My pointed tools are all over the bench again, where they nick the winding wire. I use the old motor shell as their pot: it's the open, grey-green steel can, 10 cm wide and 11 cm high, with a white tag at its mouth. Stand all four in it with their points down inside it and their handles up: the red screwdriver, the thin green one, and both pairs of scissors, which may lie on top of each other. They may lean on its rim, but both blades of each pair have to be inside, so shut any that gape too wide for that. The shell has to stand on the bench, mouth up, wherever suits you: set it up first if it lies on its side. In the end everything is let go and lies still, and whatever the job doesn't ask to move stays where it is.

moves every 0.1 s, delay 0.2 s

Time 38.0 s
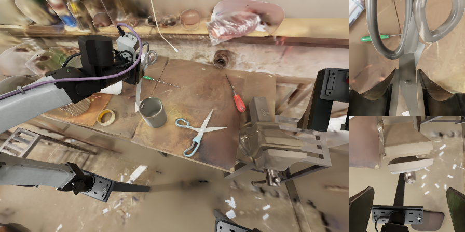C560 R566576280512588547597501474087 L453594357535545582585521452021

L506441499517496483490
L503442500515496484490
L502443499514497485490
L502444498513497485490
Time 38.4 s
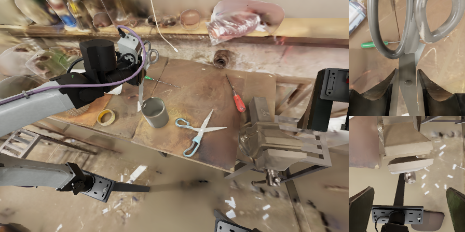C560 R566576280512588547597501474087 L455593357535539585587521455021

L502445498513498486490
L502449498512498487490
L500460500510498490490
L498476503506498495490
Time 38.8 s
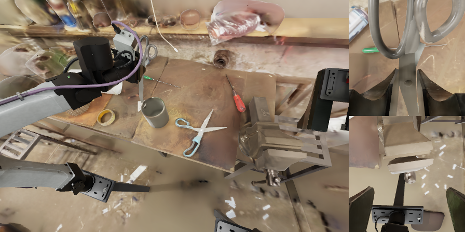C560 R566576280512588547597501474087 L456585356537530588588517456020

L499491504502499498490
L500498503
L500499502
L500499502
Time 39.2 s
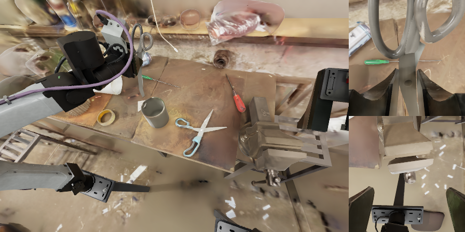C560 R566576280512588547597501474087 L455579356537524590590514459020

L500501502
L500503501
L500505501
L500507500
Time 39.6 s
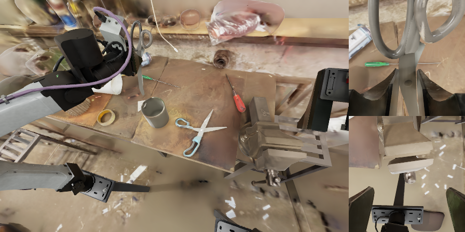C560 R566576280512588547597501474087 L456577356538522590590514459020

L500507500
L500507500
L501507500
L501507500
L500506500
L500506500
L500506500
L500505500
L500503500
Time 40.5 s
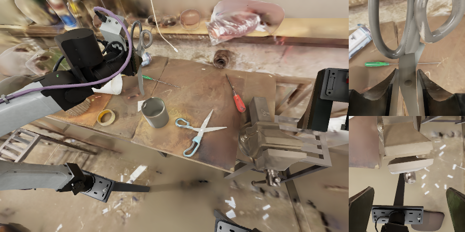C560 R566576280512588547597501474087 L456578356538523590590514459020

hold
hold
hold
hold
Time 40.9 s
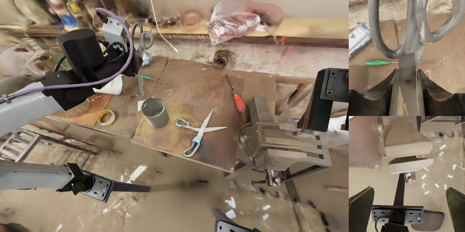C560 R566576280512588547597501474087 L456579356537524590590514459020

L508503498499498498490
L516505496499497496490
L515517492498496494490
L512525488499496492490
L502532488500495491490
L494537489500494490490
